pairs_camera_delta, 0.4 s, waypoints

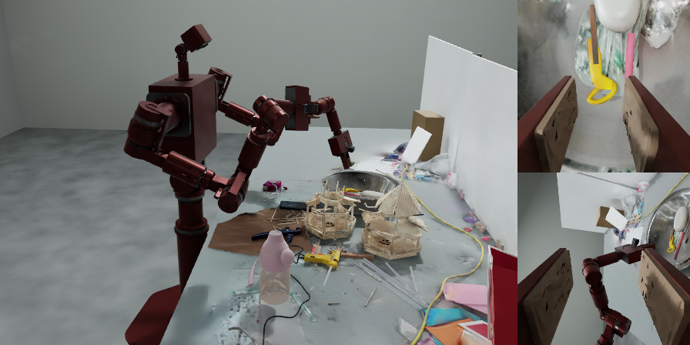R 192 -211 1665, 64 -4 76, -1 100 5, 37. L 388 -32 2132, 32 94 15, -49 29 -82, 24. Base. Head 1 55. Camera 868, 0 -94 -34

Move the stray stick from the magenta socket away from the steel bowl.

R: rotation rx=+0.0 ry=+0.0 rz=-0.1 grip=-1 | L: position x=-1 y=-53 z=+45 rotation rx=-0.3 ry=-3.6 rz=-2.3 grip=-1 | base forward=+0 left=+0 turn_left=+0.1 | head pan=+0.0 tilt=-0.1
